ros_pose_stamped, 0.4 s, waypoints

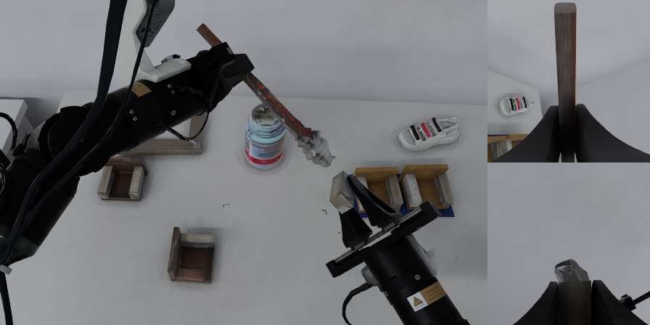R 268 -75 304, 85 50 15, -26 66 -70, 16. L 374 66 398, 73 -64 -24, -16 -50 85, 7. Camera -5 38 762, 56 3 -83, 6 -100 0
right_pose: {position: {x: 0.2685, y: -0.0754, z: 0.3043}, orientation: {x: -0.400, y: 0.515, z: -0.101, w: 0.752}}
right_gripper: {position: 0.0164}
left_pose: {position: {x: 0.3741, y: 0.0660, z: 0.3977}, orientation: {x: 0.775, y: 0.135, z: 0.386, w: 0.482}}
left_gripper: {position: 0.0070}

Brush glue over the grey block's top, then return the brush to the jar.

right_pose: {position: {x: 0.2694, y: -0.0774, z: 0.3023}, orientation: {x: -0.400, y: 0.516, z: -0.103, w: 0.750}}
right_gripper: {position: 0.0000}
left_pose: {position: {x: 0.3818, y: 0.0652, z: 0.3928}, orientation: {x: 0.782, y: 0.137, z: 0.363, w: 0.488}}
left_gripper: {position: 0.0000}
